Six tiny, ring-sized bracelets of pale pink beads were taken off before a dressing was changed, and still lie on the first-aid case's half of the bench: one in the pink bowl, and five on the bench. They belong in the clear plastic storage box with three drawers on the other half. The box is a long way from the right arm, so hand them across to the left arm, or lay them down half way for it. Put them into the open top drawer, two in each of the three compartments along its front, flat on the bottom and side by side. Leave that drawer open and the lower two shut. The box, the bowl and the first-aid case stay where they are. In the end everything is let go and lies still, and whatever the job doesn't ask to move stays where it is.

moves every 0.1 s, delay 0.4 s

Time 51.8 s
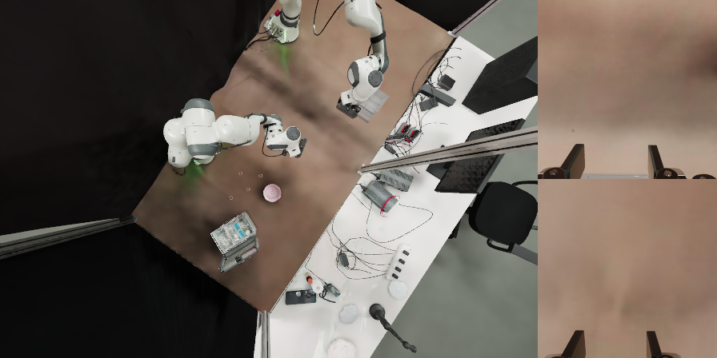C588 R523809306499600500459500409051e431670296 L610789364500600500417500556054e569683470

R478499477500508499500 L473510486
R477499476500508499500 L473509485
R477500477499508500500 L474509485
R477499478500508500500 L474509485
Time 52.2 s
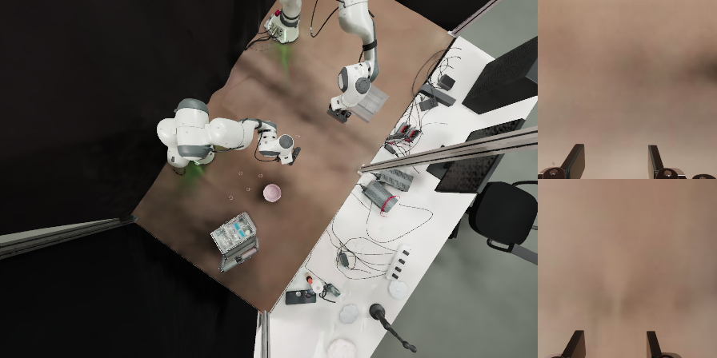C588 R514809296499600500448500414051e425666294 L598793358500600500417500556054e566684466

R477499477500508500500 L474510485
R476499476500508500500 L473509485
R477499477500508500500 L473509485
R478499478500508499500 L473509485
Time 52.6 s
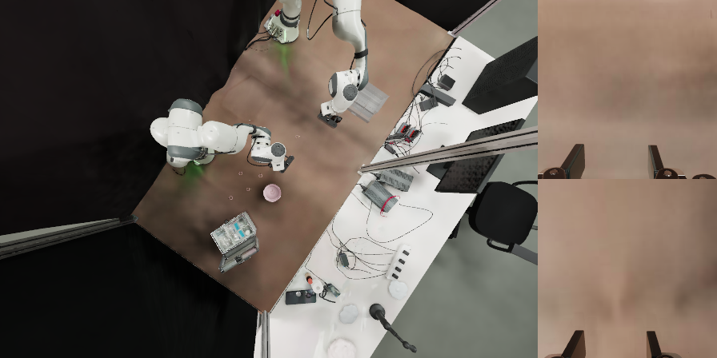C588 R505809286499600500438500422051e419663292 L586796352500600500417500556054e563687462

R477499477500508499500 L473509485
R477500477500508500500 L473509486
R477500477500508500500 L474509486
R478499477500507500500 L474509486
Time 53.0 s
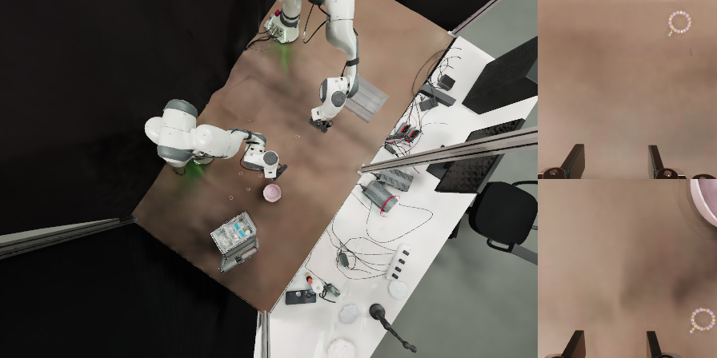C588 R495809275500600500429500430051e414661291 L574800346500600500417500556054e559690457

R477499477500507500500 L474510485
R487499487500504500500 L476509486
R496499497 L480507488
R501500504 L486505491
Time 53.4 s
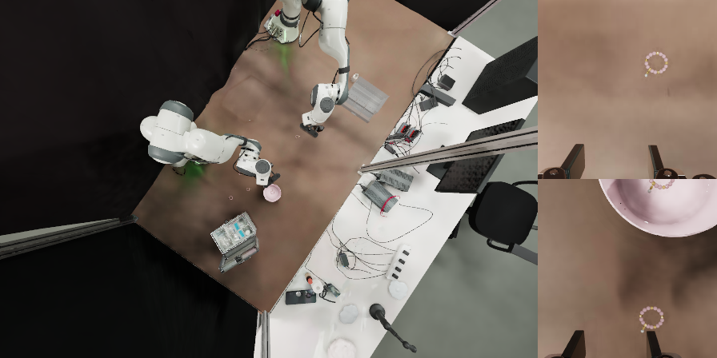C588 R486809265500600501421500439051e410659289 L562804340499600500417500556054e555695453

R500500501 L494503495
L495503496
L493503496
L491504495
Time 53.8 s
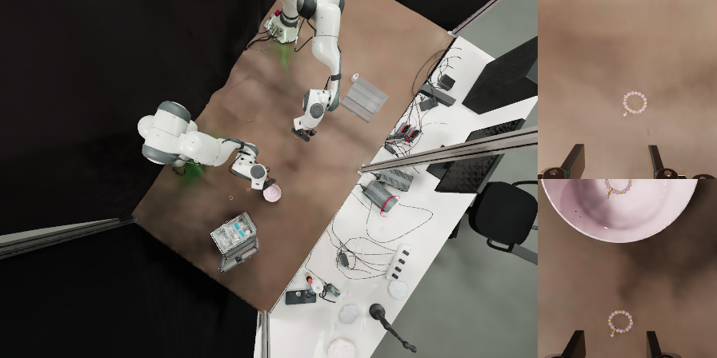C588 R483809262500600501419500441051e407659289 L552807335500600500417500556054e552699449

L493503496
L496502496
L495502496
L494503496
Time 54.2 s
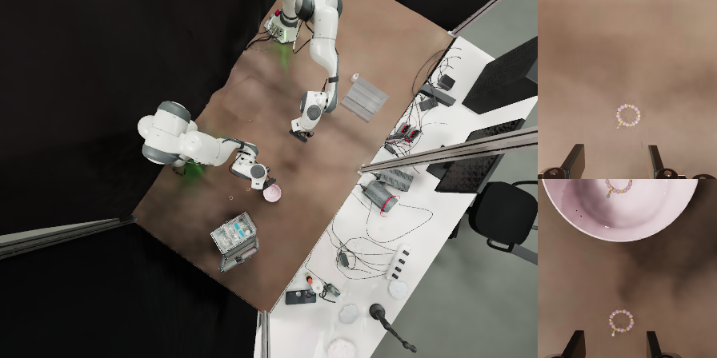C588 R483809262500600501419500442051e407659289 L549808334500600500417500556054e550701447

L495503497
L499502498
hold
hold
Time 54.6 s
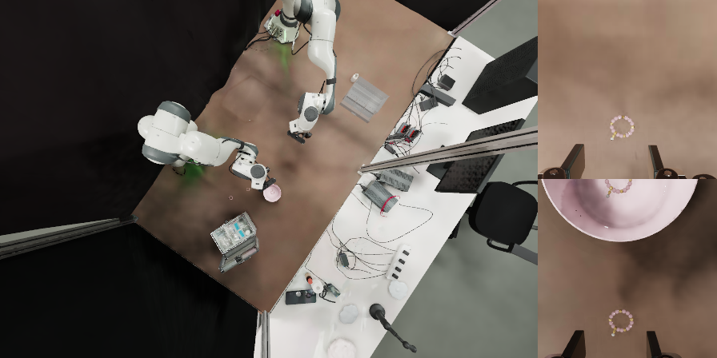C588 R483809262500600501419500442051e407659289 L546809332500600500417500556054e549703446

hold
hold
hold
hold
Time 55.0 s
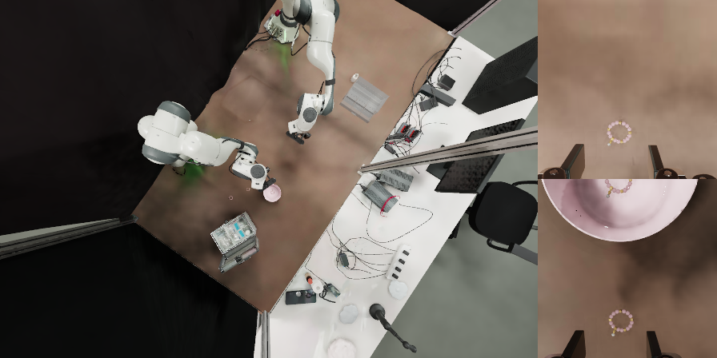C588 R483809262500600501419500442051e407659289 L546809332500600500417500556054e548704446

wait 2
R499512500 L499512500
R498524499 L499525499
R499529498 L499530498
R501524498 L500524498500499500500
R501513499 L501511499
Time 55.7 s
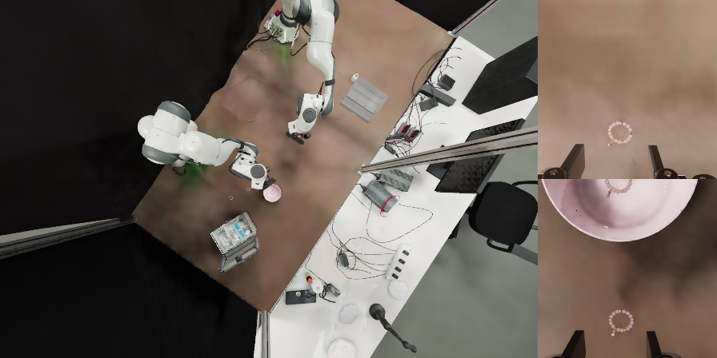C588 R482810262500600501419500442051e409659288 L546810332500600500417500556054e548705445

R501510500 L501508499
R501506500 L500506499
R501504500 L500504499
R501502500500500500460 L500500499500500500460
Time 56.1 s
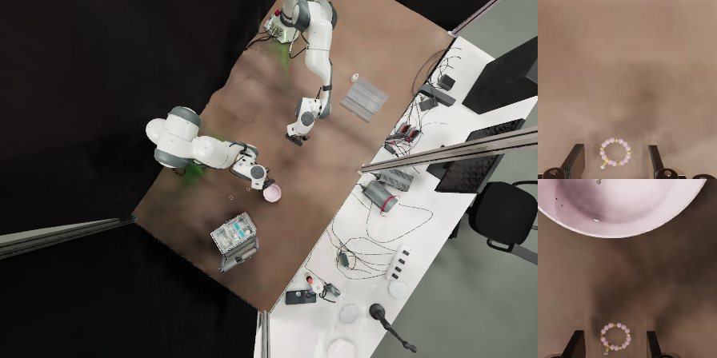C588 R482820261500600500419500442051e416662286 L546821332500600501416500555054e548710443

R501501500500500500460 L500500500500500500460
R501501500500500500460 L500501500500500500460
R501501500500500500462 L499502501500500500460
R501501500500500500471 L498503502500500500468
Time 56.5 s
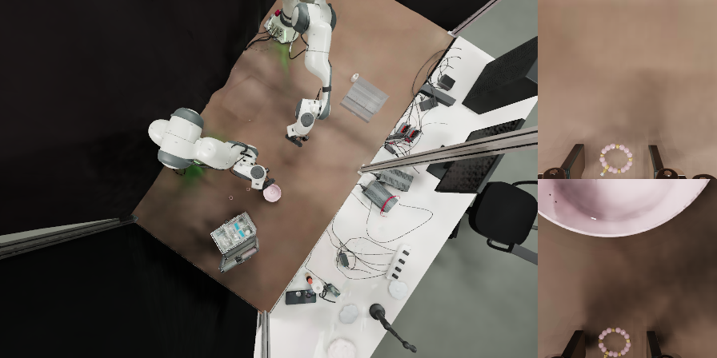C588 R482821261500600500419500442049e418663285 L546822331500600501416500555051e548712443

R501501500500500500475 L499501502501500500475
R501497500500500500475 L499497502501500500475
R500492500500500500475 L499492502500500500475
R499482500 L500482500
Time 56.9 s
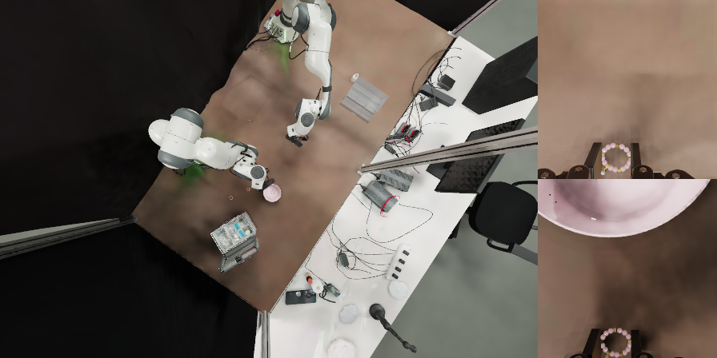C588 R482821261500600500419500442026e418663285 L546821331500600500416500555026e548711443

R499475500 L500475501
R498473500 L500474502
R498475500 L499476502
R498486500 L499487501
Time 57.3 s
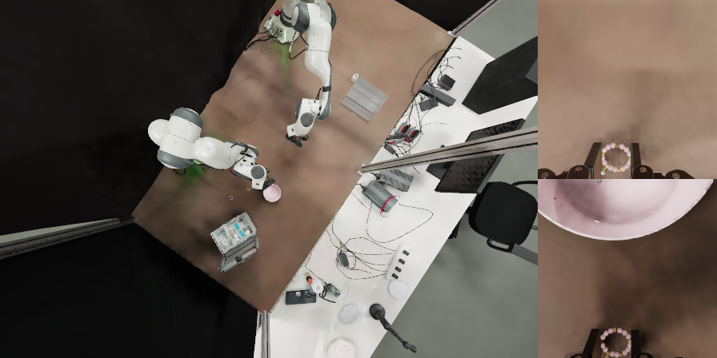C588 R482818261500600500419500442026e415662286 L546818331501600500417501555026e547710443

R498495500 L499495501
R498502500 L499502501
hold
hold
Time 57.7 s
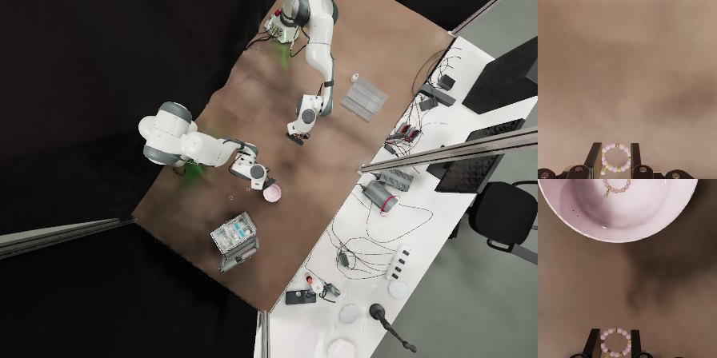C588 R482808261500600500419500442026e408659289 L546809331501600500416501555026e547705445

hold
hold
hold
hold
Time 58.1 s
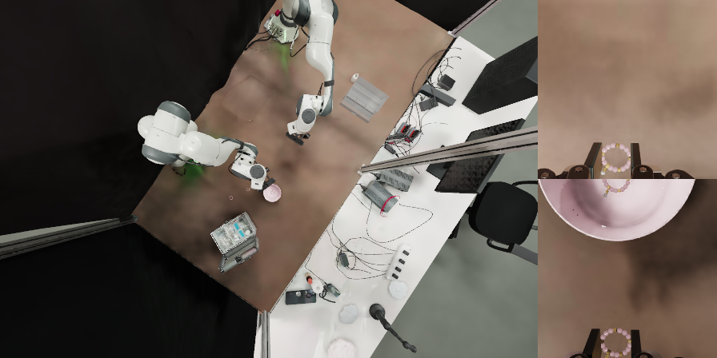C588 R482809261500600500419500442026e407659289 L546810331501600501416500555026e547705445

hold
hold
R507500508500495500490 L509497506
R514500515500489500490 L518495511
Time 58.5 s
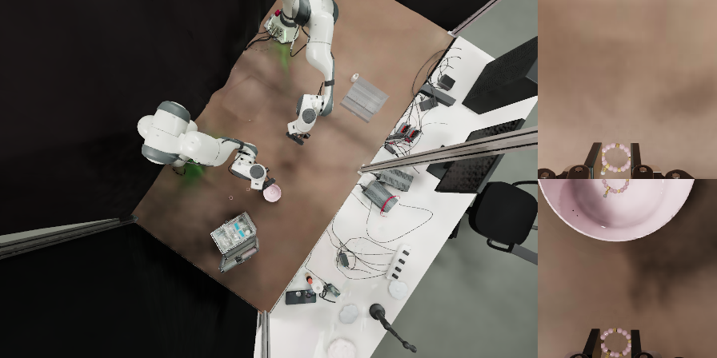C588 R482809261500600500419500442026e407659289 L546809331501600500416500555026e548704446

R522501523500485500490 L527493516
R523502523500484500490 L528493518
R523502522500484500490 L526494518
R523502523500483500490 L526493518
R523502523500483500490 L527493517
R523502524501484501490 L527493518
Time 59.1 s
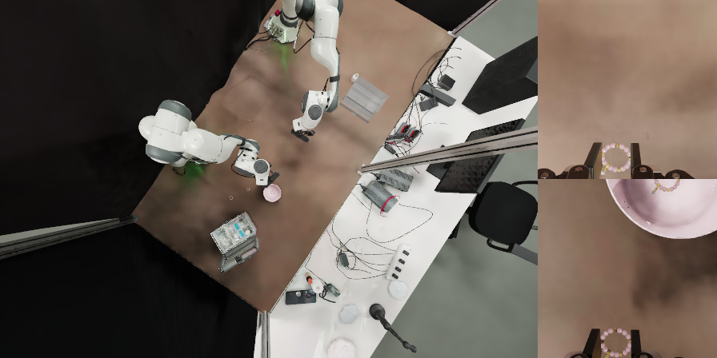C588 R489809269500600500433500426026e410659290 L556807337501600501416500555026e552698449

R523502523501484501490 L527493518
R524501523500483500490 L527493518
R524502524500483500490 L527493517
R523502524500483500490 L527493517500501501490
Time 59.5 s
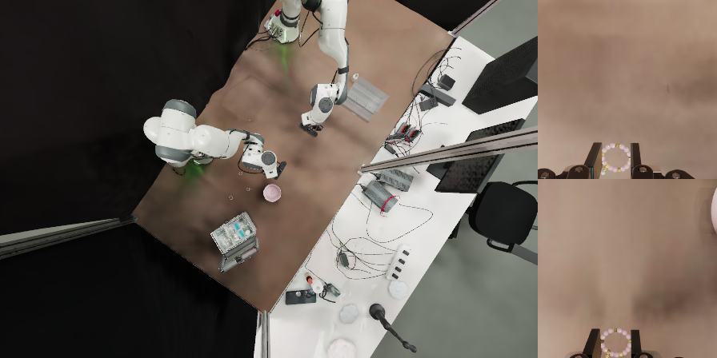C588 R498809280500600500454500411026e415661291 L568804345501600501416500555026e557692455

R524502523500483500490 L527493517
R523502523500483500490 L527493517
R523502524501483501490 L527493517
R524501524501484501490 L526493517
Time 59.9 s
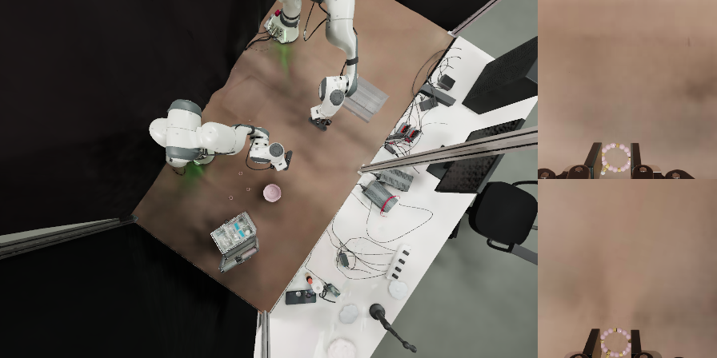C588 R508810290500600500478500402026e421664292 L580801353500600501417500555026e561687461

R524502524500484501490 L527492517
R523502524500483500490 L527492517
R523502525500483500490 L527493517
R523502523500483500490 L527494517
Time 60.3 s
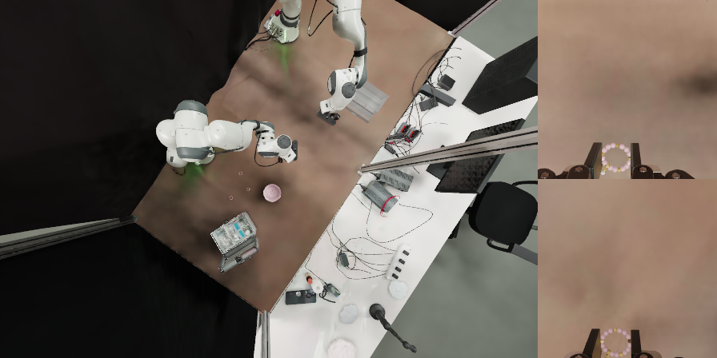C588 R517810300500600500504500400026e427668293 L592798360500600501417500556026e565683466

R523502524500483501490 L527495517
R523502525501483501490 L527495516
R524501524501483500490 L527496517
R524502524500484500490 L528496517
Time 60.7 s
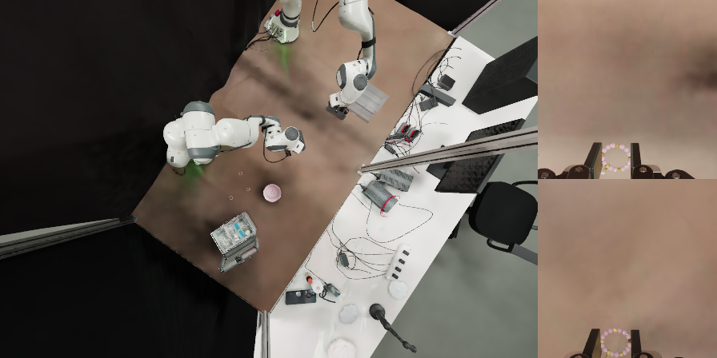C588 R526810310500600499530499405026e434672294 L604795368500600501417500556026e567680471

R523503524500484501490 L528498518
R523503525500483501490 L527499517
R523507523501485500490 L522504514
R521511522500488500490 L518507510
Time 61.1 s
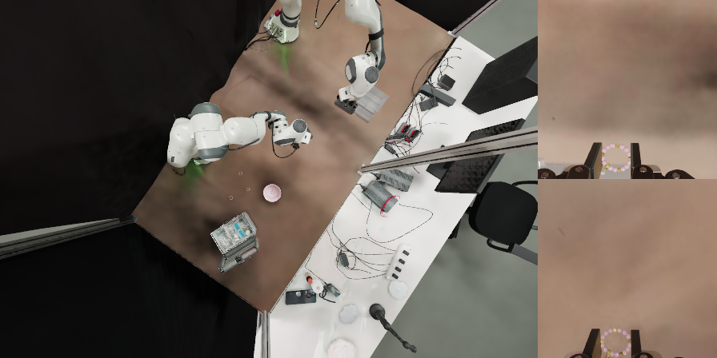C588 R536810320501600500553500415026e440678296 L616793376500600500417500556026e570679476

R513519514500494501490 L509515504
R507522507 L504520500
R503519500 L500520497
R502513501 L500516496
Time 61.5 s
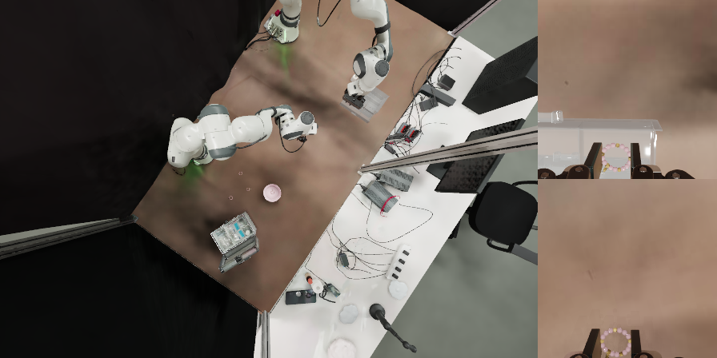C588 R544813330500600500570500429026e446685297 L625794382500600501417499556026e573679478

R501506502500500499525 L501511497
R501503502500500499525 L502509498
R500503501500500500525 L502506499500501499514
R500502501500500500518 L502503498500501499508
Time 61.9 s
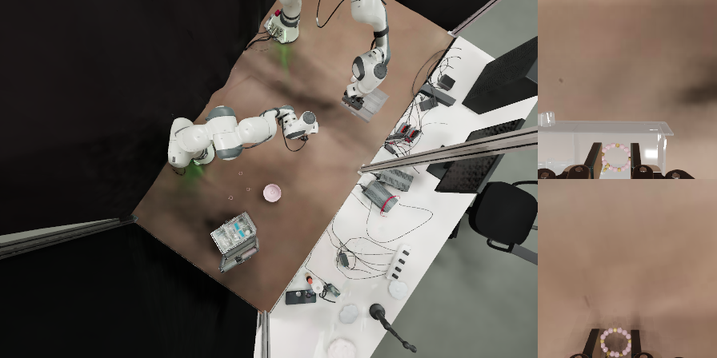C588 R546820331499600500571500430026e451691298 L626802382499600500417499556026e575682477

R500496501500500500509 L501501499500500499508
R501491501
R500482501 L501496500
R499476502 L501490500
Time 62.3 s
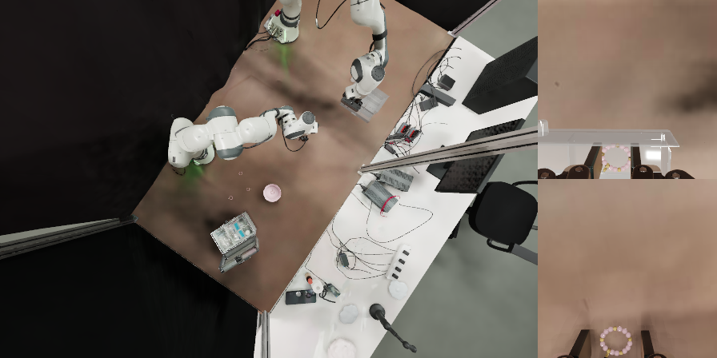C588 R546821331500600500571500430051e451691299 L626804382499600500418500557033e576683476

R498477502 L501480500
R498481501 L500473500
R498492502 L500477500
R499499502 L500487500
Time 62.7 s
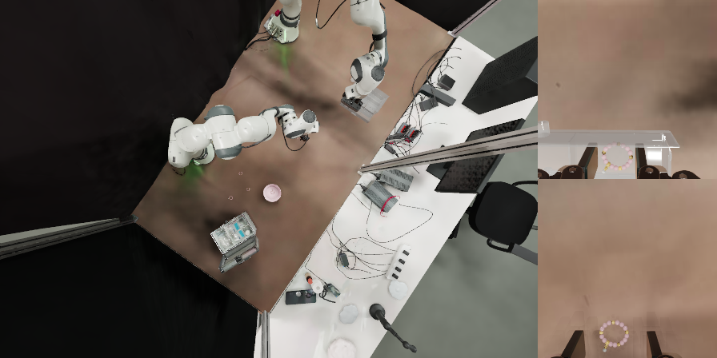C588 R547814331500600499571499429051e449689299 L626803381500600500417500556033e575682477

R499502502 L500495500
R500502502 L500494499
R500501502 L501492500
R500501502 L500491500
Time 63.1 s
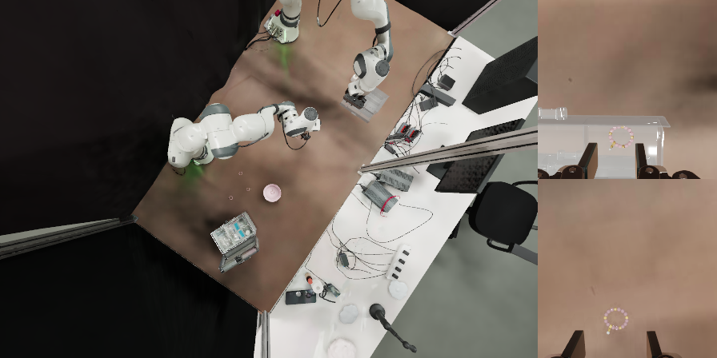C588 R546809331500600499571499429051e447685298 L626793382500600500417500556033e573679478

R500501502 L500493500
L500495500
hold
hold
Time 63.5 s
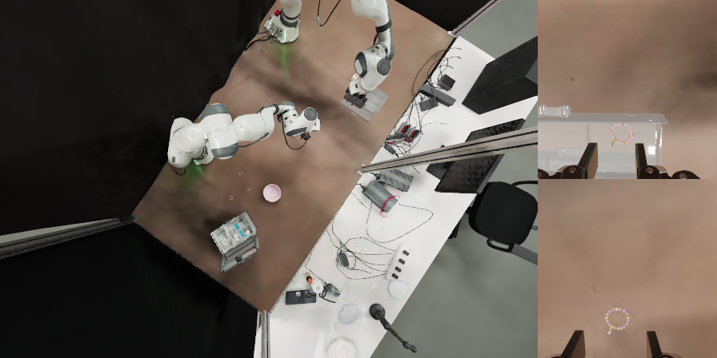C588 R546809331500600499571500430051e447686298 L626791382500600500417500556033e572678479

hold
hold
R496500490500498500486 L492502494501500500521
R491499480500497500486 L483504489501500500521
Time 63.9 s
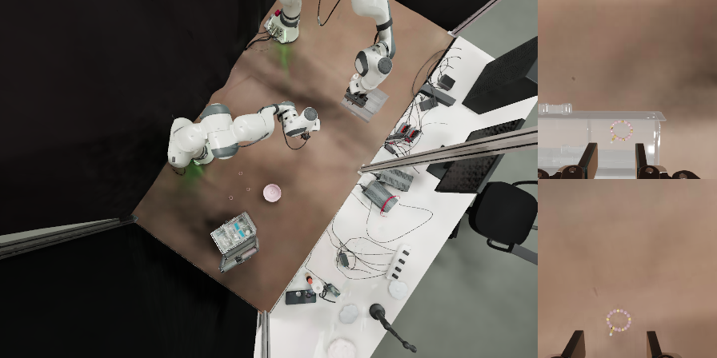C588 R546809332500600500571500430051e447685298 L626790382500600500417500556033e572678479

R486498470501497500487 L475507483500500500518
R484497469501496500500 L475507483500500499509
R484498470500495500500 L476507484
R484498470500495500500 L475507484
R484498470500496500500 L474507483
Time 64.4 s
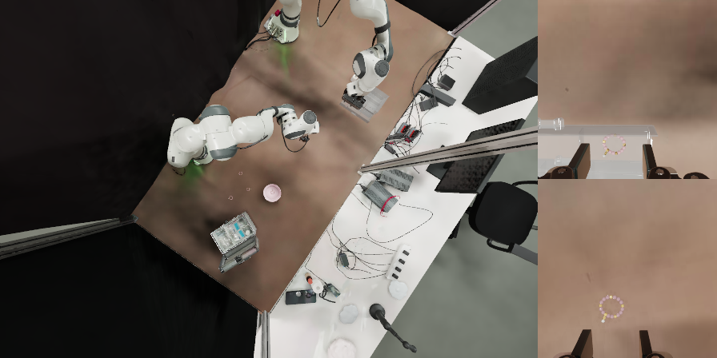C588 R543809324500600500574500432037e445683295 L619791377499600501418499557054e571678477

R485497469500496499500 L475507483
R485498470500496499500 L475507482
R484498471500496500500 L475507482
R484498470500495500500 L475508483
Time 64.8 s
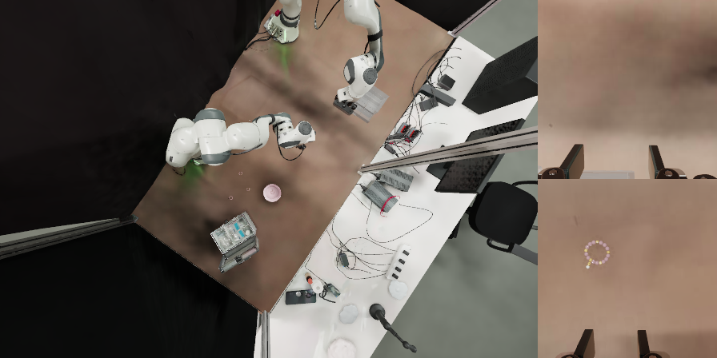C588 R537808311499600500578501437037e440678290 L608794371500600501418499557055e568680473

R485497469500495500500 L475508483500501499500
R484498470500496500500 L475507482
R485498470500496500500 L475507482
R485498470500496500500 L475507483
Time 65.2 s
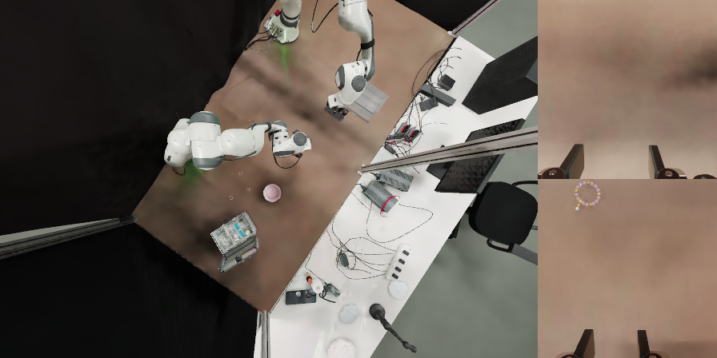C588 R532808297500600500582500443037e435675285 L596797363500600501418499557055e566682468

R484498470500496500500 L475507483
R484497470500496500500 L475507482
R485498471501495500500 L475507483
R485498470501495500500 L475507483
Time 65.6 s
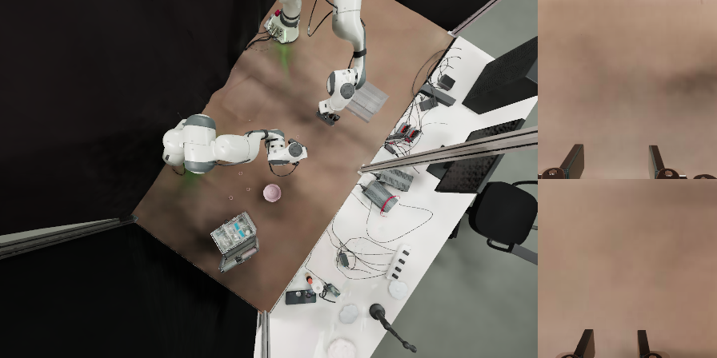C588 R526807284499600500586500448037e430672282 L585800356500600500418500558055e563685463

R485498469500496499500 L476507483
R485498470500496499500 L476507482
R485498471500496500500 L475508482
R485498470500496500500 L475507482500501499500
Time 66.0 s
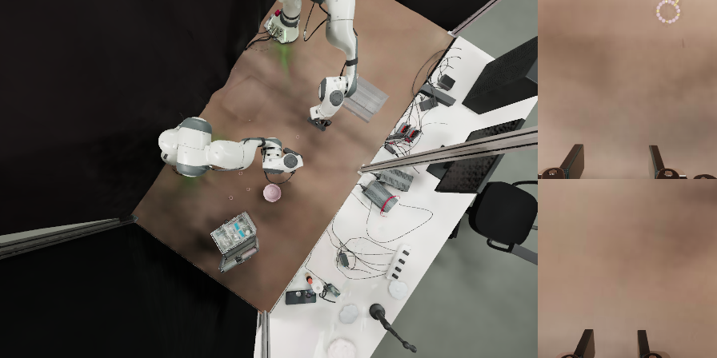C588 R520806270499600500589501454037e426670278 L573803349500600500418499558055e560690458

R485498469500496500500 L475507483
R484498470500495500500 L476507483
R485498470500495500500 L476507482
R491499483 L487504489
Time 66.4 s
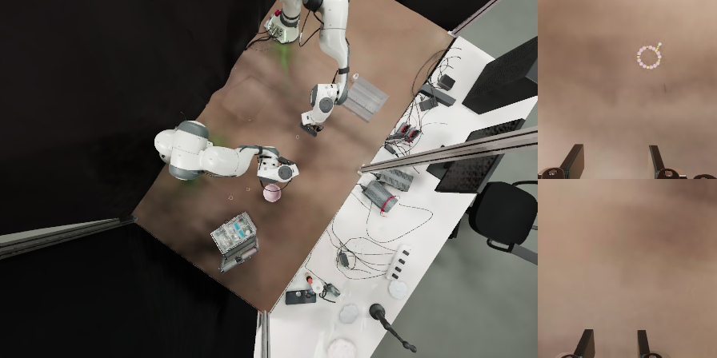C588 R514806257500600500592500460037e422668275 L561806341500600500419499558055e556695453

R492499486500498500500 L489504491
R492499485 L489504491
R489499479500498500500 L483505488
R493500487 L489503492
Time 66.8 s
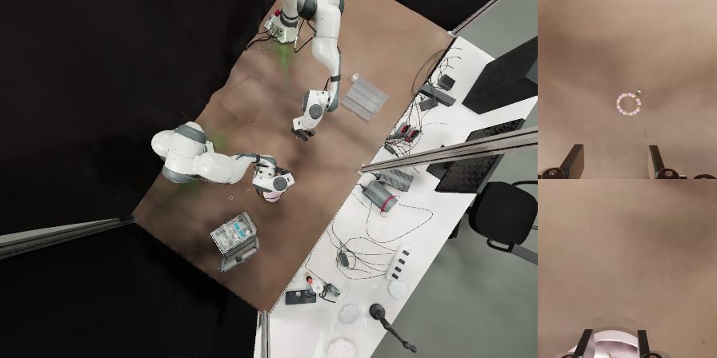C588 R509805245500600500594500465037e419668272 L551808335500600501419499559055e552701448

R496500494 L501500497
R496499494500499500500 L505500500
R494499489499498500500
R495499491
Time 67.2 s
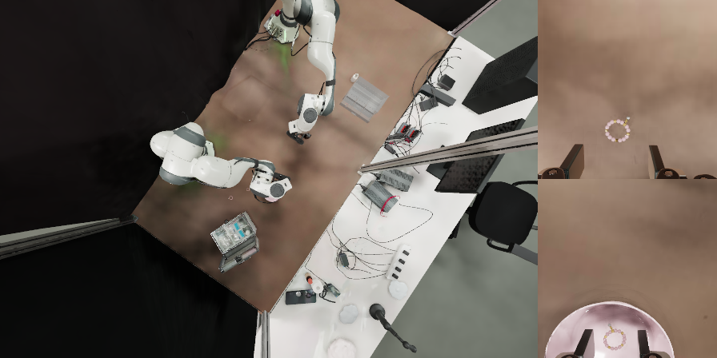C588 R506805238500600500595500468037e417668270 L545810331500600501419499559055e549705445

R497500494
R496500494500499500500
R495500492
R496499493
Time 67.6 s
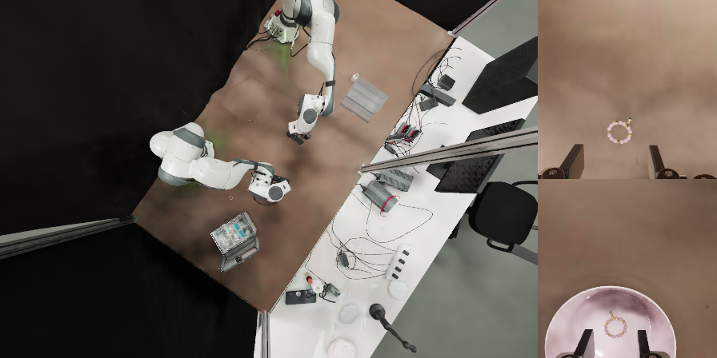C588 R505805235500600500595500470037e417668269 L546810332500600501419500559055e549705445

R498499497
hold
hold
hold
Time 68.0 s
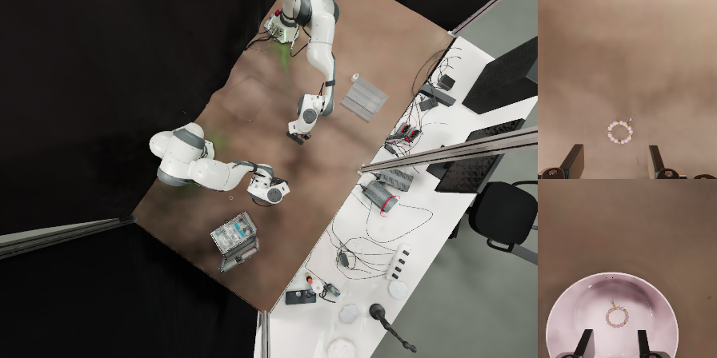C588 R503805233500600500596500471037e416667269 L547810331500600501419500558055e548705445

hold
R499503501500506501500 L500512500
R500506502500513501500 L500524500
R501510502500514500500 L500529500
R502512501500512500500 L501523499500501501500
R500520499500506500500 L501511499
R501526499 L500508499
